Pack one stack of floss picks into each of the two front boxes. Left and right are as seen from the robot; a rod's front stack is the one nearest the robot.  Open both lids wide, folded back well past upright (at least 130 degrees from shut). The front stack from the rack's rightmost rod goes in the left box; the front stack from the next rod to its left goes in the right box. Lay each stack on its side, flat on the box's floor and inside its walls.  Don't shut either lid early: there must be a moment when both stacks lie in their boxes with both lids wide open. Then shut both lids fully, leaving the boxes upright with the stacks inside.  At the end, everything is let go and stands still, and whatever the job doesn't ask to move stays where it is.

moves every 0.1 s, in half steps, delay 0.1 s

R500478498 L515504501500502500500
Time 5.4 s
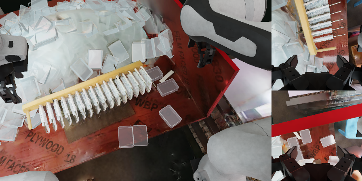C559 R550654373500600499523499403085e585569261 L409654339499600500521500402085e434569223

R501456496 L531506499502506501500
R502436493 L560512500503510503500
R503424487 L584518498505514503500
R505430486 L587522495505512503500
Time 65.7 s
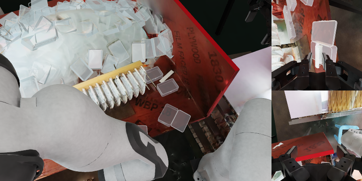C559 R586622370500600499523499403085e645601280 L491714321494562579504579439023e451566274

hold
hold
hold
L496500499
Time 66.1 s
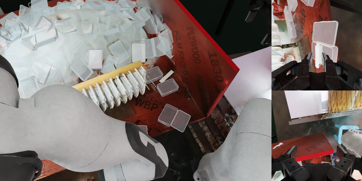C559 R586622370500600499523499403085e645601280 L492714321494561579504579439023e451566273

L495502497
L495502497
L498488484
L501474471
L503474470
L507478478
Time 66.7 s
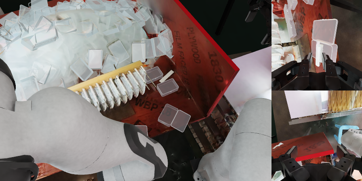C559 R586622370500600499523499403085e645601280 L491712319493562578505579439023e450565271

L505486486
L502494491
L500500492
L502502491
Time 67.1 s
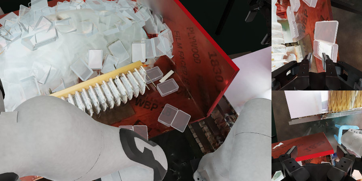C559 R586622370500600499523499403085e645601280 L491710318494561579505579439023e448564268

L502500493
L501500496
hold
hold
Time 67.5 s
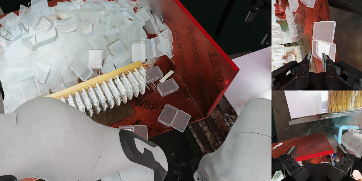C559 R586622370500600499523499403085e645601280 L492711317494561579504579439023e448564268

hold
hold
hold
hold
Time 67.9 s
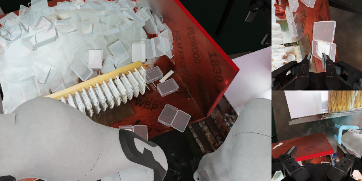C559 R586622370500600499523499403085e645601280 L491711317494562579504579439023e448564267

hold
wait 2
L507484511491506506500
L513468519481510513500
L519446535474516519500
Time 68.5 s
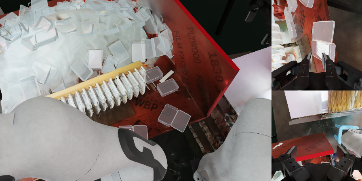C559 R586622370500600499523499403085e645601280 L492710317493565576500576435023e445564265

L525428550470520520500
L528418555468524520500
L528416555466526521500
L527418553465528519500
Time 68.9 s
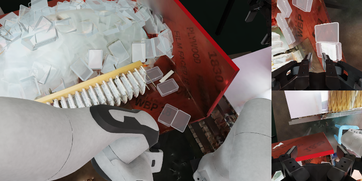C559 R586622370500600499523499403085e645601280 L495701323492577564485562423023e436562258

L526424549465530519500
L524430548464530519500
L523434544464532519500
L527440541463532517500
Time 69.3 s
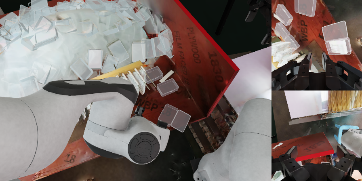C559 R586622370500600499523499403085e645601280 L499688331493587550468545417023e429561253

L526442539462534520500
L521450542462534522500
L519458545460534522500
L519470551460534520500
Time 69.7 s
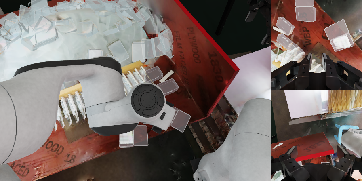C559 R586622370500600499523499403085e645601280 L503679337496593537453531417023e425561254

L518482557458534521500
L518498564457534519500
L519508569457536519500
L521518575457536517500
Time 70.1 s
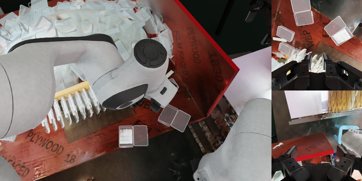C559 R586622370500600499523499403085e645601280 L505671346497598520435513425023e428561261

L522524581457536517500
L521526584456536515500
L521528587456538513500
L513532587457536511500
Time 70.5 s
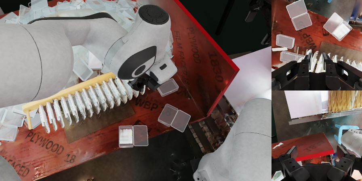C559 R586622370500600499523499403085e645601280 L507671356496600503422499438023e436563271

L505534585461532510500
L500536574467526508500
L494538561471518509500
L491538548475514508500
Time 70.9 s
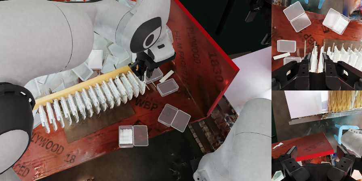C559 R586622370500600499523499403085e645601280 L508672366496599491414492450023e443566281

L490536535480510509500
L488534528483508508500
L487530522483506508500
L486528520485504508500
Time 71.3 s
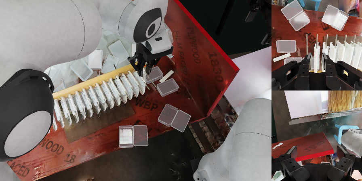C559 R586622370500600499523499403085e645601280 L507674372495599485411489457023e447569287

L484528520485504508500
L484530520485504508500
L487528515486502510500
L490528509488500509500
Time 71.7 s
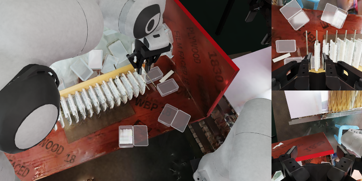C559 R586622370500600499523499403085e645601280 L506675374495598483410488459023e448570290

L491526504490500509500
L492524502490500509500
L492522500490500509500
L492522500490498509500
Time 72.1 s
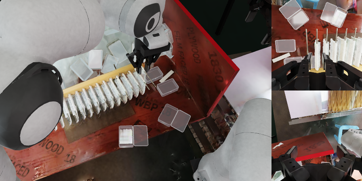C559 R586622370500600499523499403085e645601280 L505676374494598482409487460023e449571291

L493522504492498508500
L497518503495498505500
L500510502
hold
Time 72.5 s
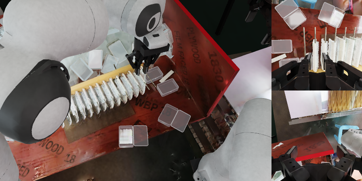C559 R586622370500600499523499403085e645601280 L504679375492597478410483460023e451573293

L501494498
L501492496
L497494497
L497496497
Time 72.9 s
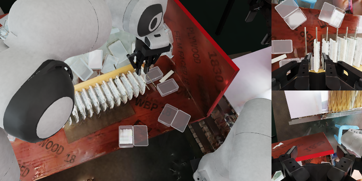C559 R586622370500600499523499403085e645601280 L505679375491597478410483460023e451573294

L495496495
L497496495
L497496495
L497498495
L497498495
L497500495
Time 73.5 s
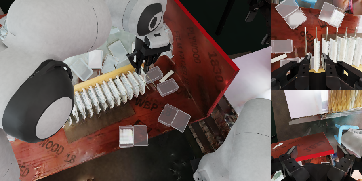C559 R586622370500600499523499403085e645601280 L505678375491597478410483460023e451573294

L497502495
L497502497
hold
hold
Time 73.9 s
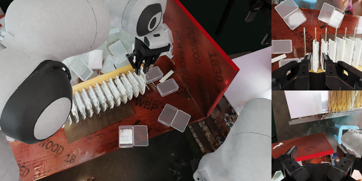C559 R586622370500600499523499403085e645601280 L504678375491597478410483459023e451573293

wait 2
L502512500
L503520497
L505526495
L508528498
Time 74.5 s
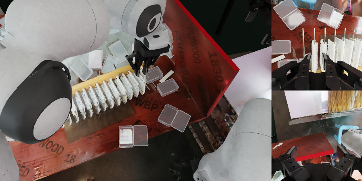C559 R586622370500600499523499403085e645601280 L504679374491597477410482459023e451573293

L510528500
L511526501
L511526503
L514528505
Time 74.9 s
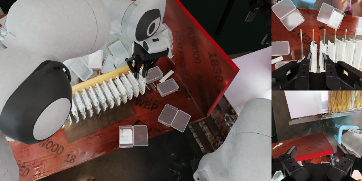C559 R586622370500600499523499403085e645601280 L503682372490597477410482459023e451573293

L514524507
L514520507
L513516509
L513516509
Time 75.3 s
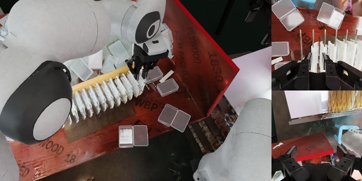C559 R586622370500600499523499403085e645601280 L504683372491597477410482459023e451573293

L513516509
L513516509
L510516508
L508514506
